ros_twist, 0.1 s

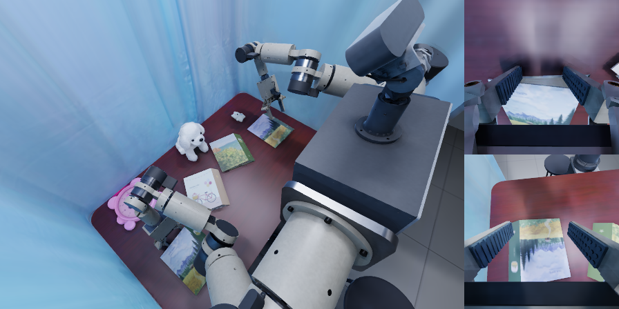R 342 -320 134, -61 12 -78, 17 99 2, 76. L 345 372 11, -13 -2 -99, 0 -100 2, 61. Camera 76 353 821, 35 -43 -83, -77 -64 0

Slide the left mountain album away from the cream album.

right_twist: {linear: {x: 0.074, y: 0.187, z: 0.162}, angular: {x: 0.93, y: -0.88, z: 0.46}}
right_gripper: {position: 0.076}
left_twist: {linear: {x: -0.153, y: 0.050, z: 0.002}, angular: {x: -0.03, y: 0.24, z: 0.30}}
left_gripper: {position: 0.060}
